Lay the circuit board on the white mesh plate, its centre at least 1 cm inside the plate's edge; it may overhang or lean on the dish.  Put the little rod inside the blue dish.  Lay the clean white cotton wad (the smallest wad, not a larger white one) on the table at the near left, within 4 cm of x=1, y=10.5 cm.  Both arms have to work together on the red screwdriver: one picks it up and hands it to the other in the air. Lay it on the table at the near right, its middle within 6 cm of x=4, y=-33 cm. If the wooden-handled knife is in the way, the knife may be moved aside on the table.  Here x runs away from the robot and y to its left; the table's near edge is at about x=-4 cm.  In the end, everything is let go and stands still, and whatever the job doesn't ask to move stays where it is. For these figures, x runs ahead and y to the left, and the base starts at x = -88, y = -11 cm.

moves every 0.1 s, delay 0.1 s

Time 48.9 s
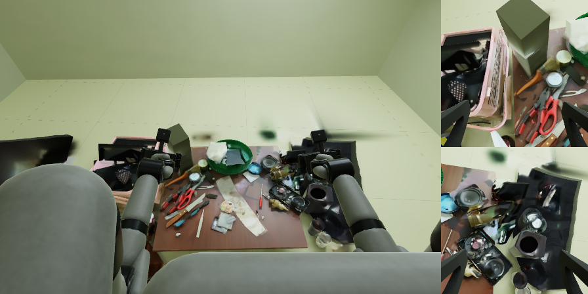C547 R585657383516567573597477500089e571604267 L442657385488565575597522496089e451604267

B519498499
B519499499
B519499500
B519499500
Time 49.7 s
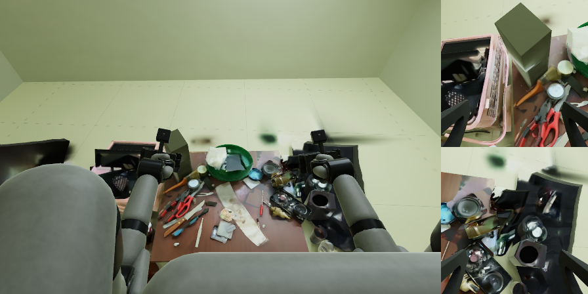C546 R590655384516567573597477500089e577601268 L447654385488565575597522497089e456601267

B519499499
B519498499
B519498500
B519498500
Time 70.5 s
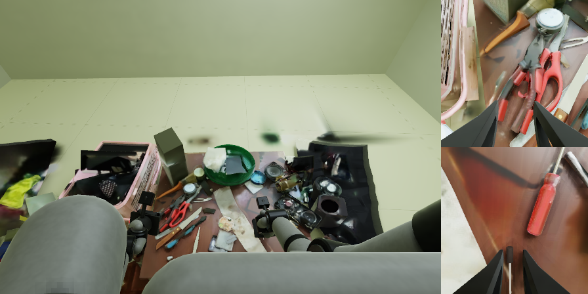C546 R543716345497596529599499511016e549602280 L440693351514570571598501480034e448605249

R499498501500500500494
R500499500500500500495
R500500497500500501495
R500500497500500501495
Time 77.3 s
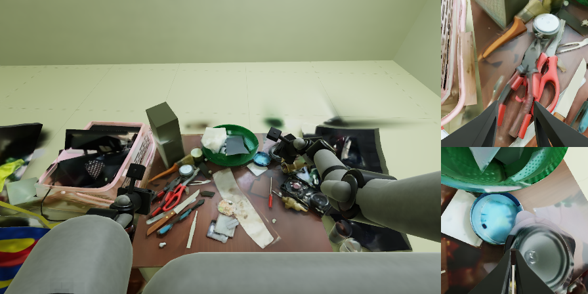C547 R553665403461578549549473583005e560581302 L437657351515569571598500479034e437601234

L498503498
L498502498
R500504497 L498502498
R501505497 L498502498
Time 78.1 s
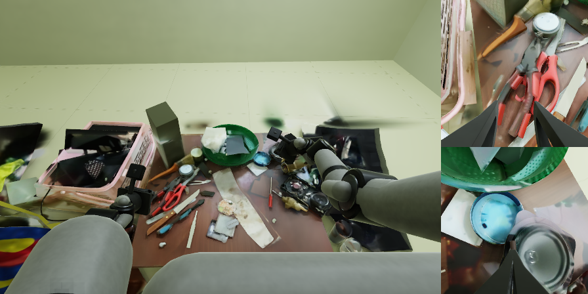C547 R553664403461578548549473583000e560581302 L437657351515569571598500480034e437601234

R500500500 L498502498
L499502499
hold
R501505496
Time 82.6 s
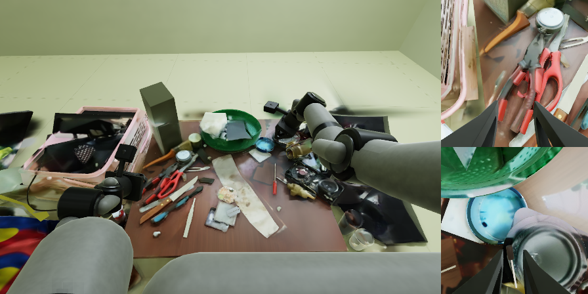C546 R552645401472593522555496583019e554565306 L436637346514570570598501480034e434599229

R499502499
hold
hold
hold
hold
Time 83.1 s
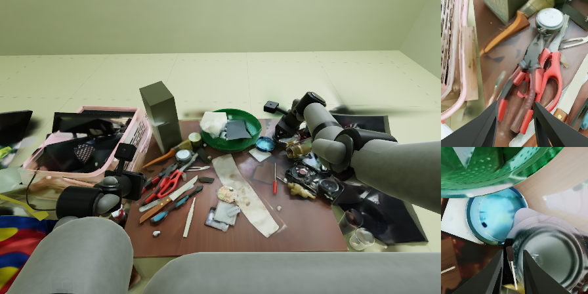C546 R555645402472593522555497584019e557566307 L439636346513570571598501480034e437600230

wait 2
R500503499
R500505499
R500507499
R500508499
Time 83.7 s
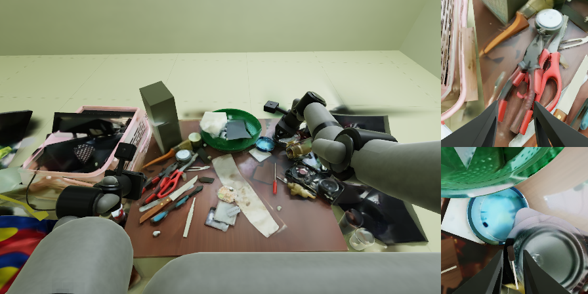C546 R555645402472593522555497584019e557566307 L439636346514570571598501480034e437600230

R500509498 L500502500
R500508499 L500503500
R499507499
R499506500
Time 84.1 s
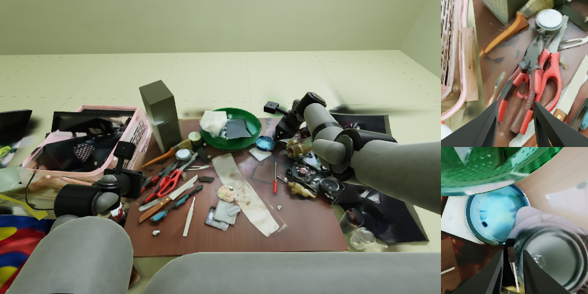C546 R555646401472594521555497583019e557566307 L439634346514570571598501480034e437600230

R499505500
R500504500
R500504499
R499503499
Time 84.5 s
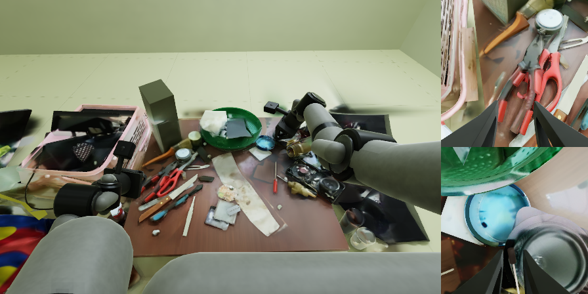C546 R555646401472594521555498583019e556566307 L439634347514569571598501480034e436600230

R499503500
R499503500
R499503500
R499503500
R499503500
R499503500
R500503500
R499503500
R499503500
R499503500
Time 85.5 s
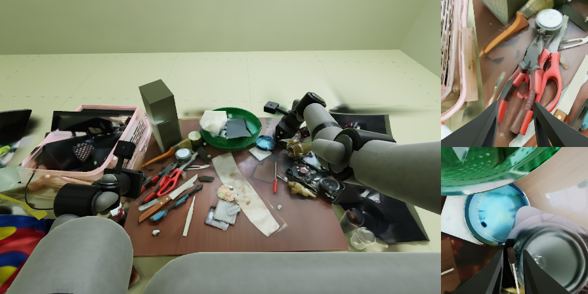C546 R555646401472594521555497583019e556566307 L439634347514569571598501480034e436600230

R499503500
R499503500
R499504499
R499505499
R499506499
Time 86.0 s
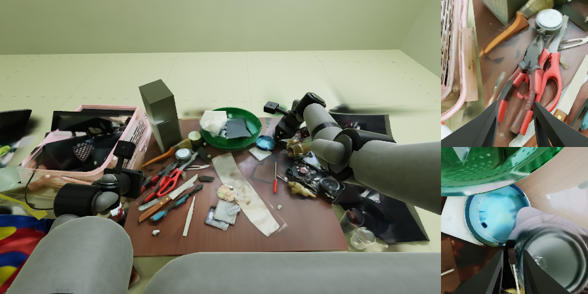C546 R555646401472594521555497583019e556566307 L439634347514569571598501480034e436600230

R499506499
R500505500
R500503501
R500503501
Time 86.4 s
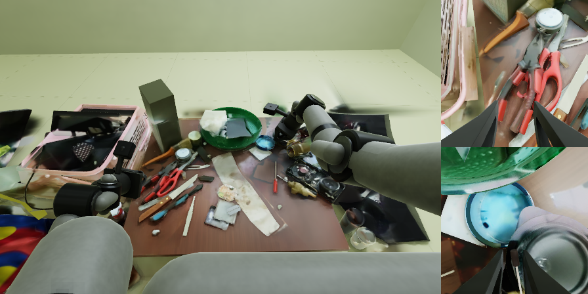C546 R554647401472594521555498583019e556567307 L439634346514570570598501480034e436600230

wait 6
R500499501
R501498501
R501499501500501500495
R500499501500501500495
R500500500500500500493
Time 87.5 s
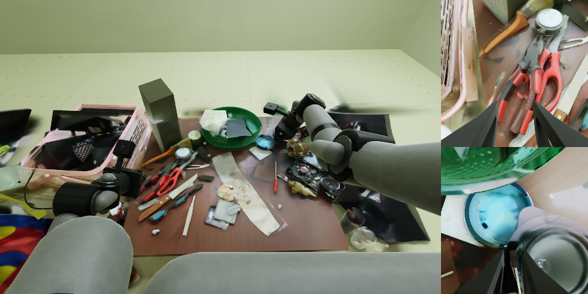C546 R558647401472593521555498584016e560567307 L443634346514570571598501480034e440600230

R500500500500500500494
R501500500500500500495
R501500500500500500495
R501500500500500500495
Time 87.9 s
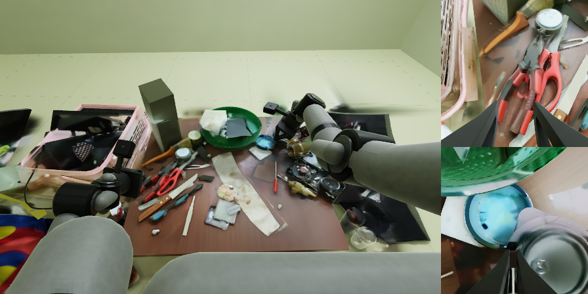C546 R558647401472593521555498584006e560567307 L443634346514570571598501480034e440600230

R500500500500500500495
R500501500500500500495
R500501500500500500495
R501501500500500500506
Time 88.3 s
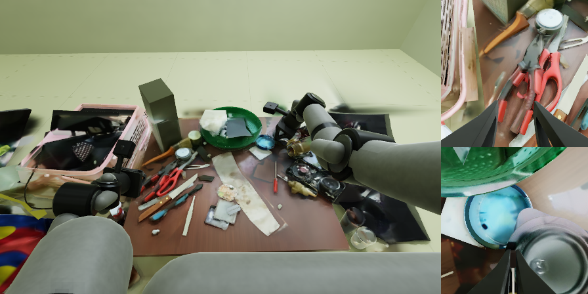C546 R558647401472593521555497584005e560566307 L443634346514570571598501480034e440600230

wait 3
R499495499502500501500
R499488499503500502500
R496481502506500504500
R494483505510500505500
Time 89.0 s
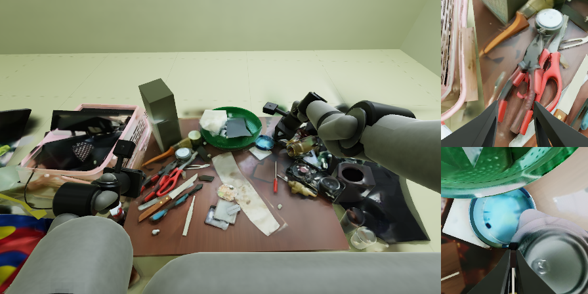C546 R556645400469592524554496584005e562555310 L443634346514570571598501480034e440600230

R487492503512500507500
R483499502514500508500
R484505501512500507500
R487508501509500506500
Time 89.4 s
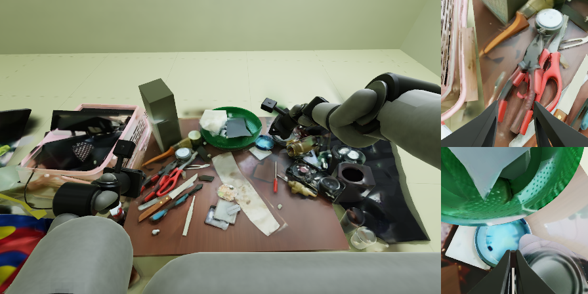C546 R550642402460583540554486583005e564547311 L443634346514570571598501480034e440600230

R492510502505501504500
R495515499502501502500
R497510500
R495508501
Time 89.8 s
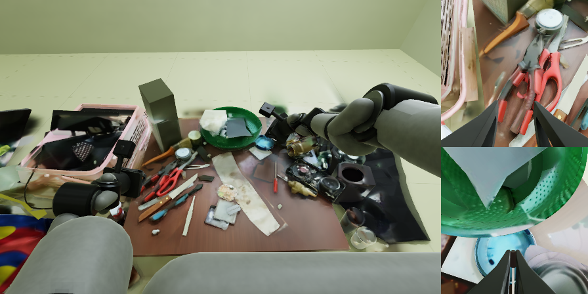C546 R548645403457578545555483582005e565551311 L443634346514570571598501480034e440600230

R496508501
R496510499
R496512498
R497512499
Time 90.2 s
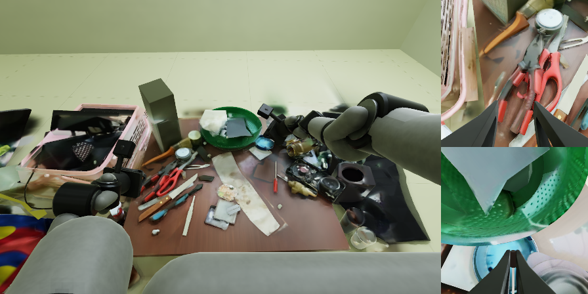C546 R546647404457577547555482581005e564554310 L443634346514570571598501480034e440600230

R497512498
R497511496
R498508496
R499505497
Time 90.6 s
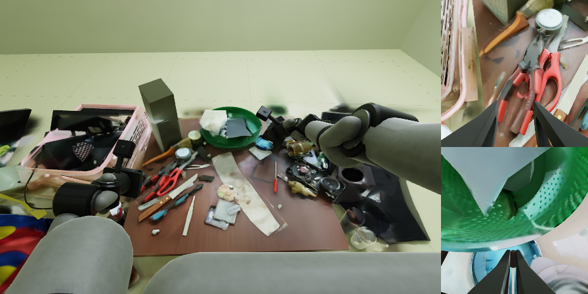C546 R546649404457577547556481581005e563558309 L443634346514570571598501480034e440600230

R500503498
R500503498
R500503498
R500503498
R500504497
R499503498
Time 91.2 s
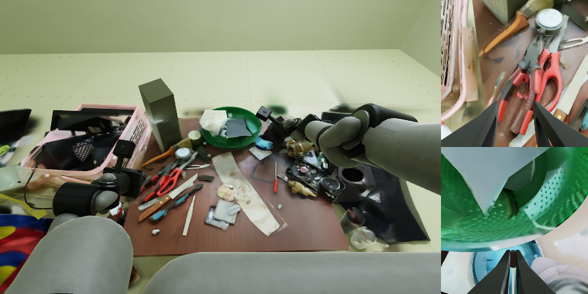C546 R545649404457577547556482581005e563558309 L443634346514570571598501480034e440600230

R500503498
R500503498
R499503498
R499503498
R499503498
R500502499
R500502499
R500503498
R500503498
R500502499
R500502499
R500503498
R499503498499500500514
R500502499499500500512
R500503499499500500507
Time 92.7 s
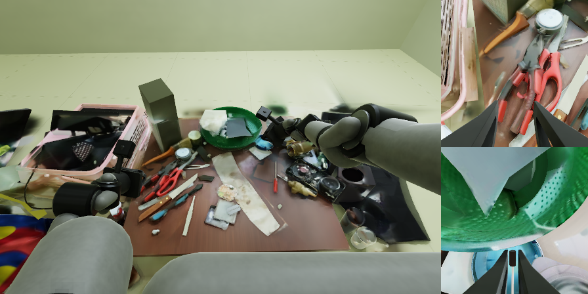C546 R545649404457577547556482581013e563558309 L443634346514570571598501480034e440600230

R499502499
R499502498
R499503498
R500503499
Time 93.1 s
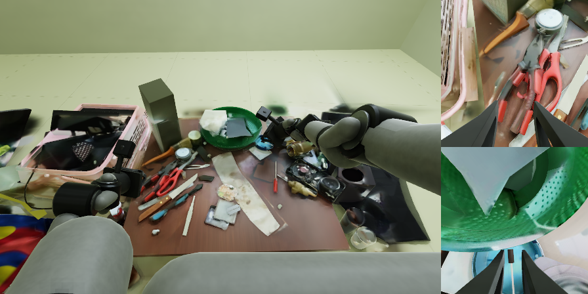C546 R545650404457577546556482581016e563558309 L443634346514570571598501480034e440600230

R500502499
R500502499
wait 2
R500502499
R500502499
R499502499
R499502499
R499502499
R500502499
hold
R500502499
R500497499501500502500
R500492499501500504500
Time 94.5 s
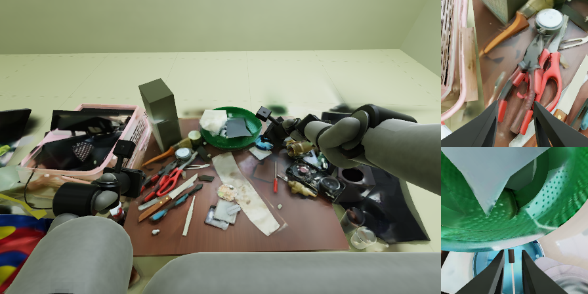C546 R545650403456577546555483581016e563557309 L443634346514570571598501480034e440600230

R505483499502500503500
R513475501
R516467494502498498540
R516463489501494496540
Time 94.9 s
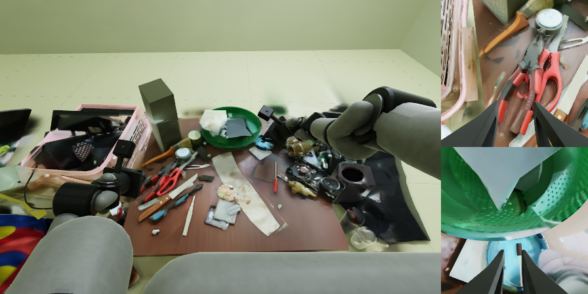C546 R546645400453577544554485583023e565550311 L443634346514570571598501480034e440600230

R512472494502496497540
R502485489501492495533
R496494487501494496521 L498496499
R491498480499491495508 L499497498
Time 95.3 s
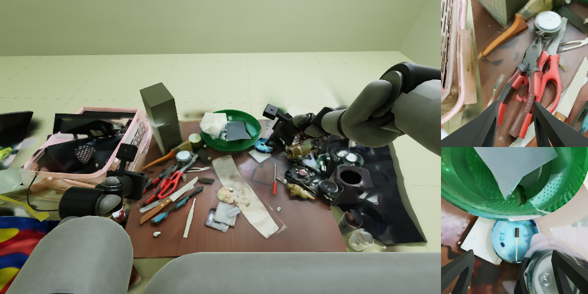C546 R543640395455579541546481587078e561541310 L437637347515569571598500479034e434598229

R492496485500493496500 L499497498
R488496482500490495500 L498497498
R485499477500486493500 L498497498
R480501472499484492500 L498498497
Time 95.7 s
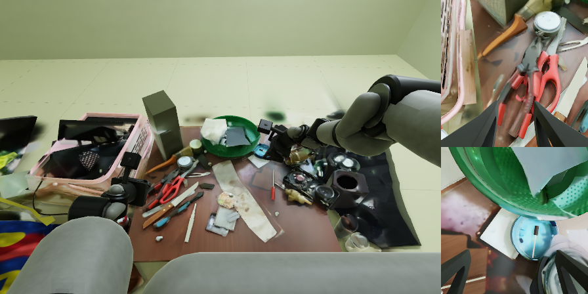C546 R543651388457584534532479592082e562546311 L440647348515569571598500479034e437600230

R477499473500484492500 L499496499
R475498475500484492500 L498495499
R474498476499484492500 L498494500
R474499477499484492500 L498493502
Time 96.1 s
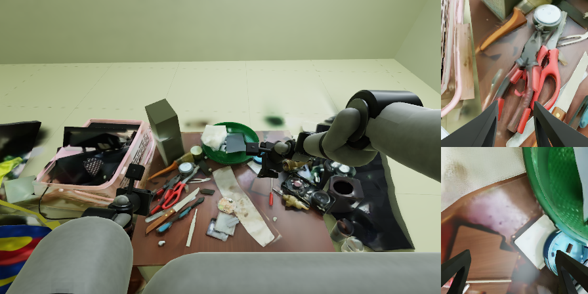C546 R536661381461589523509478597082e558549313 L440655348515570570598499480034e439599232

R474499477499484491500 L500495501
R474501477499484491500 L499495501
R473500478499484492500 L498494501
R472501478499484492500 L499495502
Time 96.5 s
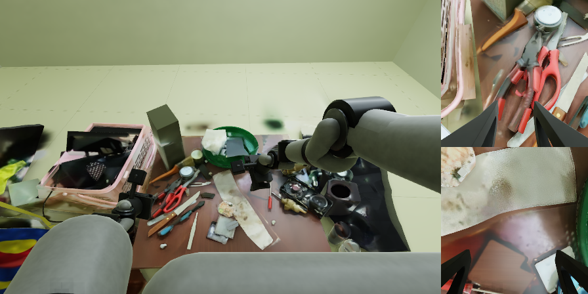C545 R528671372471595512481482596082e551554315 L441663352515570570598500479034e440602236

R473502477499484491500 L500497501
R472502477499484492500 L500497501
R473502476498484492500 L499496501
R476505477498484491500 L500497501
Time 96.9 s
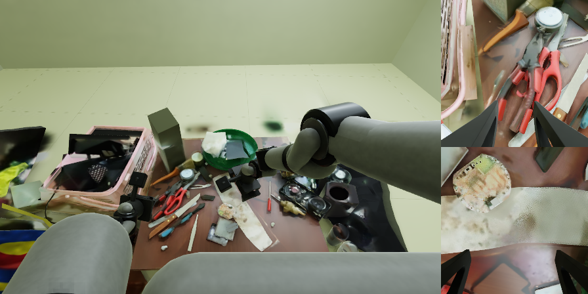C546 R519676362482598505455487589082e545556312 L442666348514570570598500481034e444602234

R479507479498486492500 L500498501
R485506485499491495500
R490507490499493496500
R493508492499493496500
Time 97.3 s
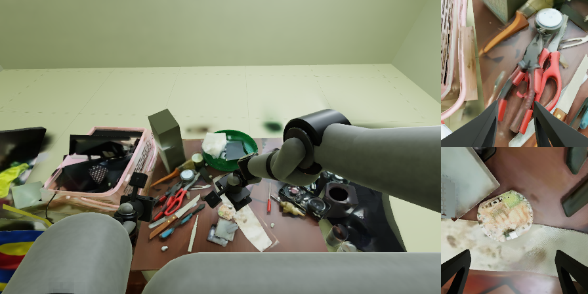C546 R509681354492600501441495581082e536558309 L439667349515570570598500479034e439602235

R493509492499493497500
R493508492500494497500
R494505495500496498500
R495504496499497498500
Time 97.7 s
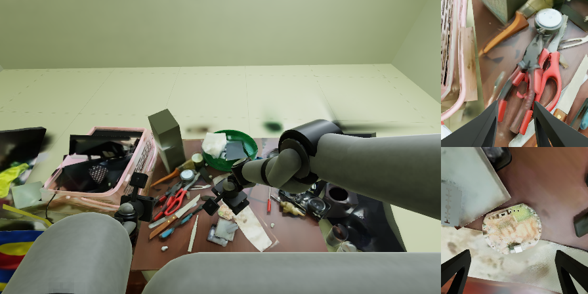C546 R507684351497600499434499575082e535562307 L439667349515570570598500478034e439602235

R496504497500496498500
R496505496500496498500
R496506495499497499500
R497503497
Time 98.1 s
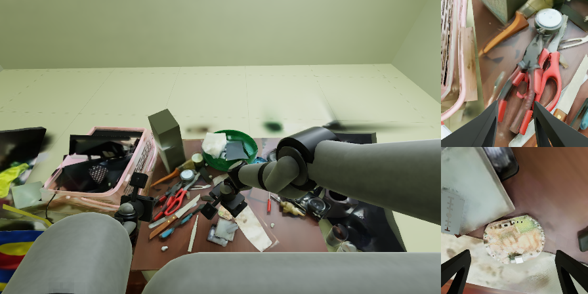C546 R506686350501600499430501572082e534564306 L439667349515570570598500478034e439602235

hold
hold
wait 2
R501502500500499500495
R502504500500499500495
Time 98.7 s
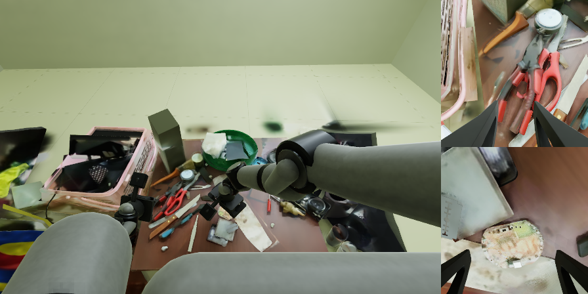C546 R505687349501600499430501571081e534566306 L439667349515569570598500478034e439602235

R502504499
R503504499
R502504500
R501504500
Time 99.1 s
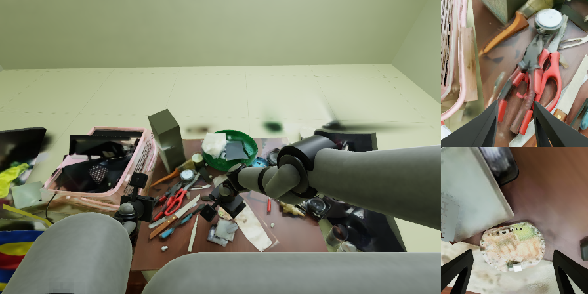C546 R506689350501600499429501571077e535568305 L439667349515569570598500478034e439602235

R501504498
R501502498
hold
hold
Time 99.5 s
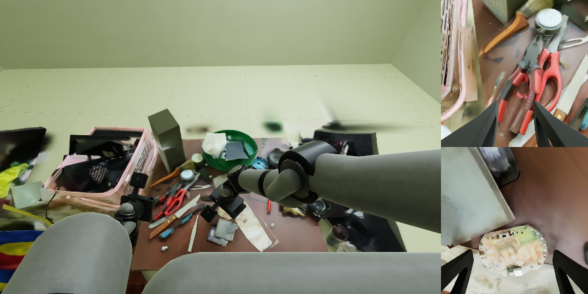C546 R506690349501600499429501571077e536570304 L439667349515569570598500478034e439602235

hold
hold
R500495500500500500506
R500492500500500500506
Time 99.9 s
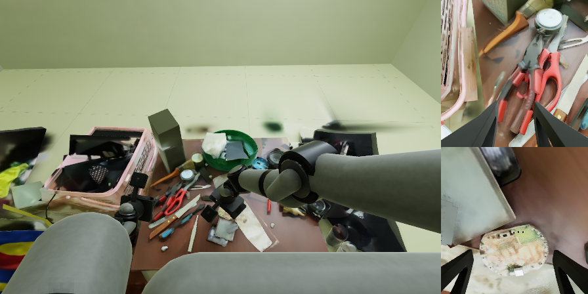C546 R506690349501600498429502571078e536570304 L439667349515569570598500478034e439602235

R499496501501501500496
R494500505502501501493
R496502503
R499503500
